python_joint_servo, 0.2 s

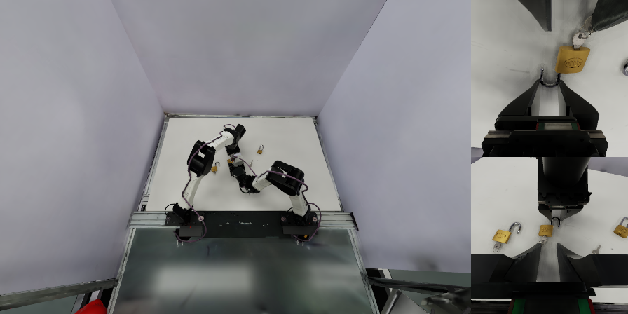R joints 59 118 47 47 37 14, 318 45 34, 89 32 -32, 34 -94 1, 34. L joints -33 134 108 -52 -15 -52, 414 59 20, 31 12 -94, -34 94 1, 27. Camera -198 40 992, 52 0 -86, 0 -100 1
right.servo_j([1.027, 2.058, 0.814, 0.820, 0.650, 0.243])
right.gripper.move(0.034)
left.servo_j([-0.579, 2.340, 1.881, -0.910, -0.268, -0.902])
left.gripper.move(0.027)

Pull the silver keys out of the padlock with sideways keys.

right.servo_j([1.028, 2.060, 0.814, 0.821, 0.650, 0.242])
right.gripper.move(0.033)
left.servo_j([-0.579, 2.340, 1.882, -0.912, -0.269, -0.902])
left.gripper.move(0.000)
